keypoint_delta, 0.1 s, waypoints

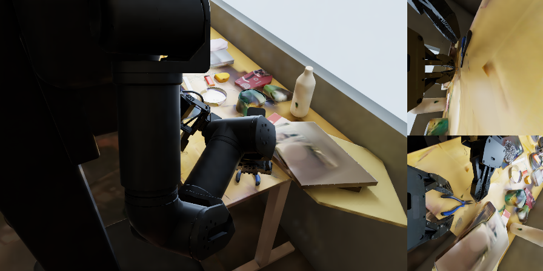R 140 753 661, 10 87 49, 98 -1 -19, 65. L 143 753 760, 83 54 -12, 1 20 98, 5. Camera 783, 0 68 74, 100 0 0

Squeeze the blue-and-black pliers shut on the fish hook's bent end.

R495495496521498497472501507 L500487509500497495501499505
